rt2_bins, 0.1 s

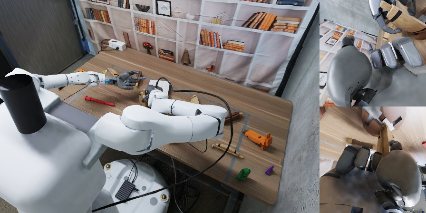R 508 36 88, -1 27 -96, -100 -7 -1, 33, tips -61 -143 232, -61 -190 232, -28 -136 138, -7 -141 132, 7 -152 120. L 578 107 184, 5 -90 43, 40 -37 -84, 47, tips -69 139 222, -69 197 222, -32 148 126, -15 158 120, 5 162 111. Camera -231 -439 965, 60 31 -73, 46 -89 0

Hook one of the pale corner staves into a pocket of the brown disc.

0 130 128 128 129 128 127 255 128 128 128 128 128 128 128 128 128 128 128 128 128 128 128 128 128 128 128 128 128 121 128 128 128 128 128 128 128 128 128 128 128 128 128 128 128
